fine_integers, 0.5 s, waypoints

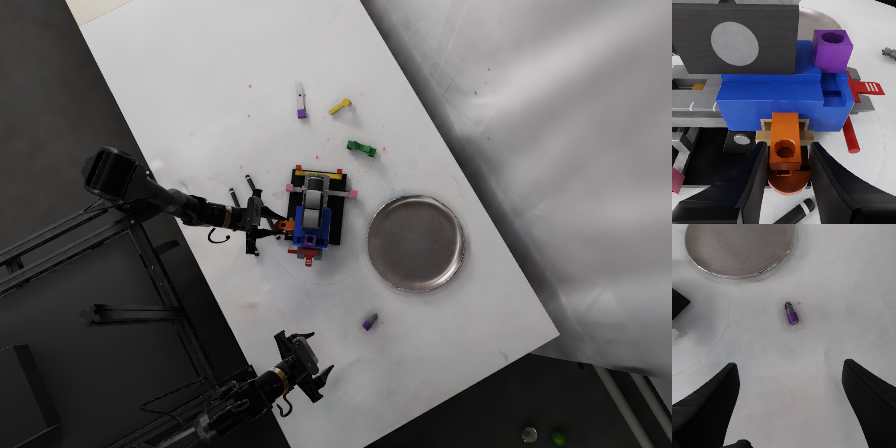R 233 -283 203, 67 3 -74, 6 -100 1, 77. L 291 36 84, 72 -49 -49, -56 -83 -1, 30. Camera 310 -223 1442, 8 14 -99, 88 -48 0
23259,-28300,20274,-29160,-836,-11258,7668,29057,3581,8375,23758,-7347,13933,3042

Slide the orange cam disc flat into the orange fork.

22890,-28341,19443,-29355,-994,-10779,7758,29713,3094,8454,23728,-7413,13935,2778
